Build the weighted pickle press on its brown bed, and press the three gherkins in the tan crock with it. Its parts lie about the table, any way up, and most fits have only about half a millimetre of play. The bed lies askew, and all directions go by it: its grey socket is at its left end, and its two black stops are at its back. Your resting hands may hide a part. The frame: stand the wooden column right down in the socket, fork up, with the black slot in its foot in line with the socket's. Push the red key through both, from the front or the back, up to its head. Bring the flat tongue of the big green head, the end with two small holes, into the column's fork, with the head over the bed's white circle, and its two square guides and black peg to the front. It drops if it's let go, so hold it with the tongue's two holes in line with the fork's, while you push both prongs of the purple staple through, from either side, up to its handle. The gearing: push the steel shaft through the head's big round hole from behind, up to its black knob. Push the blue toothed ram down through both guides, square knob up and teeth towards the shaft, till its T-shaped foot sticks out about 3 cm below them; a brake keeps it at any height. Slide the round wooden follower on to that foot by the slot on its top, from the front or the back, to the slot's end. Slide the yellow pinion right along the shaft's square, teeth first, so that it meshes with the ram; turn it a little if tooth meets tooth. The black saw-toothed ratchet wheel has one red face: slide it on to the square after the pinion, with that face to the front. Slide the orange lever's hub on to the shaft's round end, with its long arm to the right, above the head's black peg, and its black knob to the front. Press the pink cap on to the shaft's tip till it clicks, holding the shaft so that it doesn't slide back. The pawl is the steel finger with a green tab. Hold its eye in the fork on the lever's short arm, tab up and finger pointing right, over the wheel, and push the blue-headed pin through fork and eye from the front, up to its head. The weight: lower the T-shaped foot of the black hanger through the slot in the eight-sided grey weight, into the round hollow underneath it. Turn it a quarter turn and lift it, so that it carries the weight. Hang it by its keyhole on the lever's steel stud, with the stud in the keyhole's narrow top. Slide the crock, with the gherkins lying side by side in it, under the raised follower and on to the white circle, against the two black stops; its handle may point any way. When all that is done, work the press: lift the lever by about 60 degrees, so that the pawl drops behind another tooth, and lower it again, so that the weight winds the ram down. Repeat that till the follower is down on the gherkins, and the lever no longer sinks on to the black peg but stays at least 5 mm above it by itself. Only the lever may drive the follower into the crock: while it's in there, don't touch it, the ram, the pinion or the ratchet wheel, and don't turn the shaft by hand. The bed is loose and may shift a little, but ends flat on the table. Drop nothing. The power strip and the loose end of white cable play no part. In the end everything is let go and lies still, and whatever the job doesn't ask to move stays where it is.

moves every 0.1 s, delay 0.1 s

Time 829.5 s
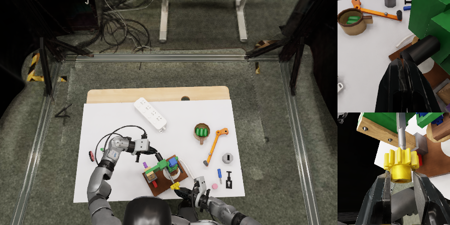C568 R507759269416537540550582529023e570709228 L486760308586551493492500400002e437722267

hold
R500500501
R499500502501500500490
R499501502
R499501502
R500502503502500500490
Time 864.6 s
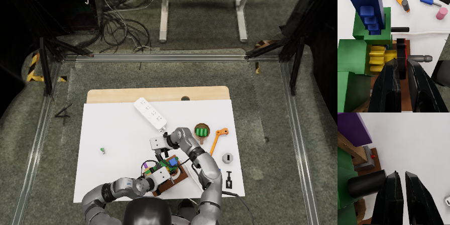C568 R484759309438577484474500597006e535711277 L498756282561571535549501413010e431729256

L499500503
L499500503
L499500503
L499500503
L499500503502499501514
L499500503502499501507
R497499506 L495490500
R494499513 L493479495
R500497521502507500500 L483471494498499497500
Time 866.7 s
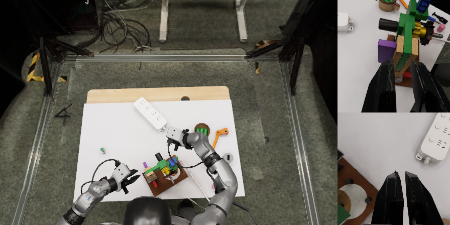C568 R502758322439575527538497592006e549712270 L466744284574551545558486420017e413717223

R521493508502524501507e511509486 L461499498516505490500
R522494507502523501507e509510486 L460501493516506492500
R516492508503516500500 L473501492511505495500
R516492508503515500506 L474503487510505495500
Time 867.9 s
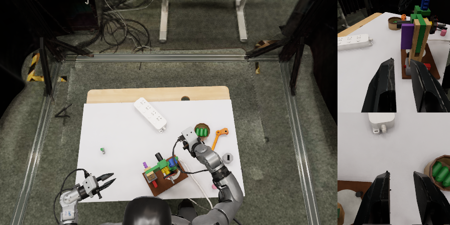C568 R520760322471578556587497549026e554721260 L445746280583526550552501414017e419723213

R525505497499523495500 L501500495
R525506496499523494500 L501500495
R525508495499523492500 L501500496
R526509494498522491500 L501500496
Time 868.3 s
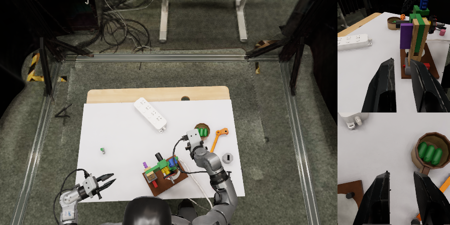C568 R527764320491581558597493525026e550726257 L445746280583526550551501414017e419722213

R526512493498522491500 L501500496
R526514492498522490500 L501499498
R526518491498522489500 L501499498
R527517492498522488500 L501499498
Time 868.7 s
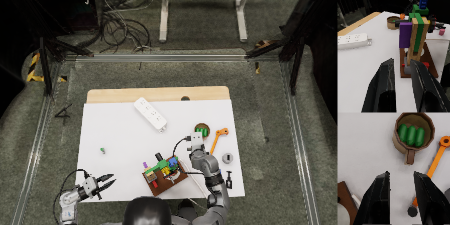C568 R533769317511583555599486502026e545731255 L445746280583526549551500414017e419722213

R529519492499522487500 L501499498
R527520491499522487500 L501499499
R526522491500521486500 L501499498
R522520492500518487500
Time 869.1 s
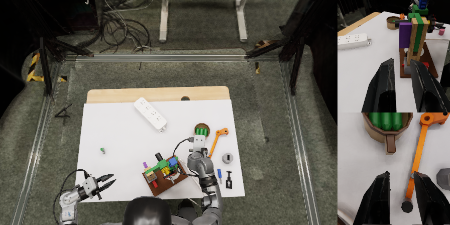C568 R540777315533581548594475478026e539734253 L445746279583526549551500414017e419722213

R519516493500514488500
R515513496500509491500 L501498499
R512511500500505492500 L501498499
R510508503501502494500
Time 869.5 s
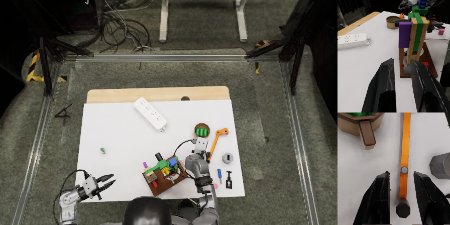C568 R546783313546578542588467466026e536735253 L445746279583526549551500414017e419722212

R507506503501501495500
R506504502501501495500
R506503503501501495500
R505504503501501495500
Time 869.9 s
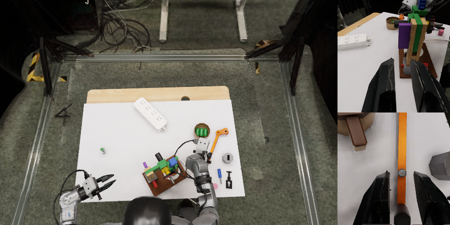C568 R547786313548578541586465463026e536734254 L445746279583526549551500414017e419722212

R505504503501501495500
R504501502500500496500
R502498502500499496500
R501497502501498497500
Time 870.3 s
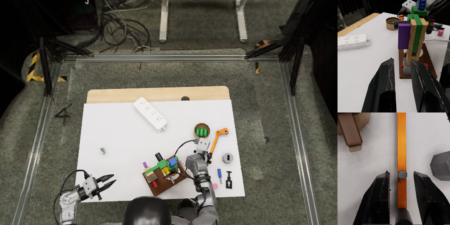C568 R548788313550577540585465462026e535734255 L445745279583525549551500414017e419722212

R502496502501499496500
R502496502501499496500
R502496502501499496500
R502496502500499496500
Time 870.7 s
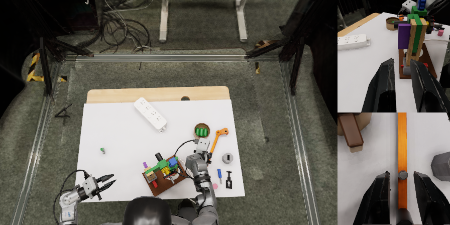C568 R548788314550577540585465462026e535734255 L445745279583525549550500414017e419722212

R502497502500499496500
R502497501500499496500
R501496501501499497500
R501495502501498497500
R501496502501498497500
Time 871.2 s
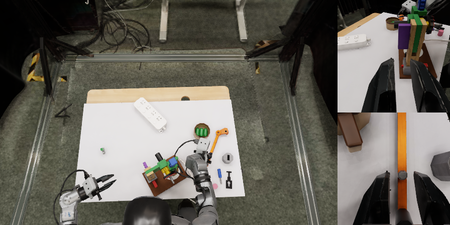C568 R548788314550577540585465462026e535734255 L445745279583525549550500414017e419722212

R502497501500499496500
R502497501500499496500
R502497501500499496500
R501496502501499497500
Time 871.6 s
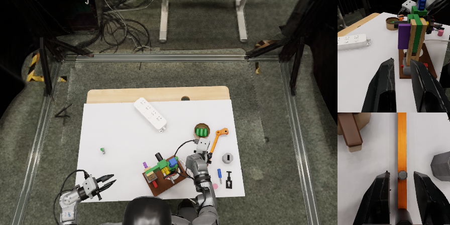C568 R548788313550577540585464462026e535734255 L445745279583525549550500414017e419722212

R501496502501499497500
R501496502501499497500
R501496502501499496500
R501496502501499496500
R501496502501499497500
R500497502
R500497502
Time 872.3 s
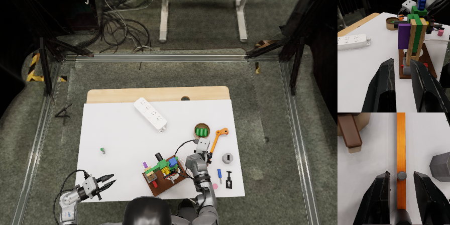C568 R548788314550577540585464462026e535734255 L445745279583525549550500414017e419722212

R501497501
R501497501
R501497501
R501498500
R501498500
R503501502
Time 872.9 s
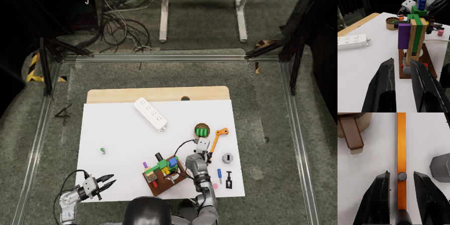C568 R548787314550576541585464462026e535734255 L445745279583525549550500414017e419722212

R505503503
R506504503
R507503504
R506504505
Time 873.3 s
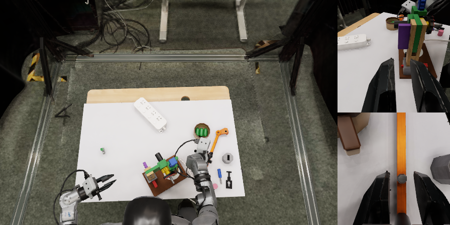C568 R549789314550576540585464462026e535733257 L445745279583525549550500414017e419722212

R507504505
R507505504
R505503503
R505503503
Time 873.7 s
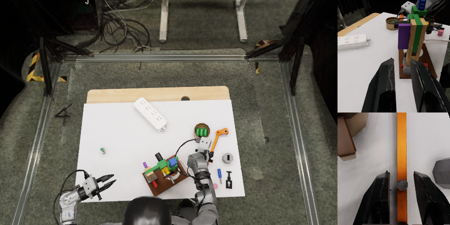C568 R551791316550576540585464462026e534732259 L445745279583525549550500414017e419722212

R505503504
R505504505
R506505505
R504503503
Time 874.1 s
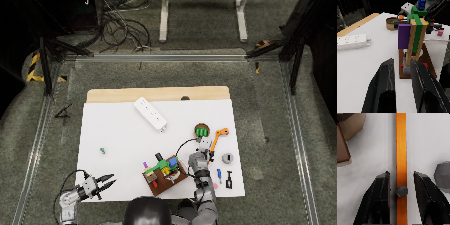C568 R552792317550576540585464461026e534731261 L445745279583525549550500414017e419722212

R502501501
R500500500500498498474
R500500500500498498474
R500499501500499498486
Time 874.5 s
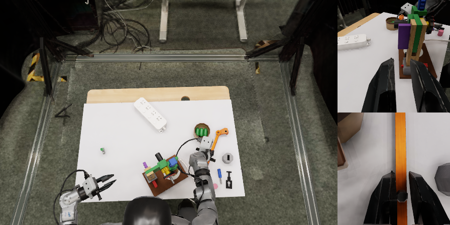C568 R553793317551576540585464461012e533730262 L445745279583525549550500414017e419722212

R500499501500499498489
R501499501500499498489
R500499501500499498489
hold
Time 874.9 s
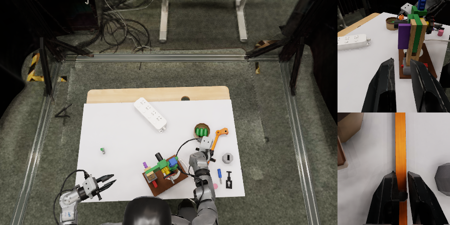C568 R553793317551576540585464461012e533730262 L445745279583525549550500414017e419722212

hold
hold
hold
hold
hold
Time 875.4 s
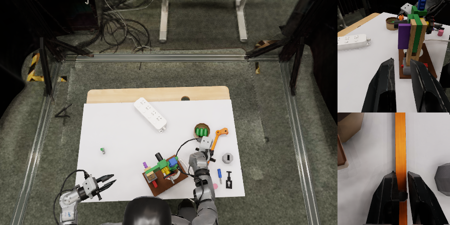C568 R553793317551576541585463462012e533730262 L445745279583525549550500414017e419722212

hold
hold
R499498493500497500490
R498497486500494500490
R494496479500490500490
